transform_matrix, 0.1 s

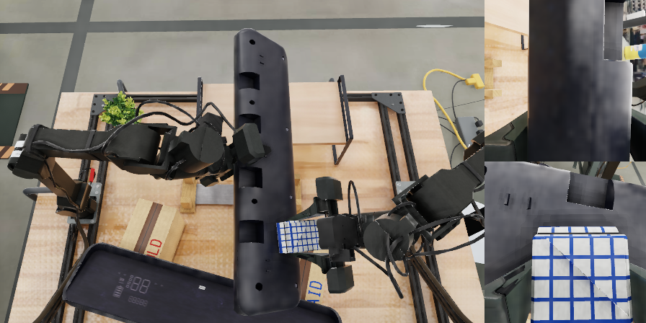R -156 -78 354, 5 85 -53, 98 7 21, 54. L 4 -14 352, 32 -80 -51, -2 -55 84, 54. Camera -305 13 1015, 41 0 -91, 0 -100 0
right matrix: -0.213 0.976 0.049 -0.156 0.523 0.072 0.849 -0.078 0.825 0.206 -0.526 0.354; gripper: 0.054
left matrix: 0.947 -0.019 0.320 0.004 0.258 -0.547 -0.797 -0.014 0.190 0.837 -0.513 0.352; gripper: 0.054

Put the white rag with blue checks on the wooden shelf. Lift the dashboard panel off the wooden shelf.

right matrix: -0.193 0.979 0.065 -0.130 0.536 0.049 0.842 -0.078 0.822 0.198 -0.535 0.353; gripper: 0.040
left matrix: 0.950 -0.003 0.312 0.003 0.263 -0.528 -0.807 -0.014 0.167 0.849 -0.501 0.356; gripper: 0.040
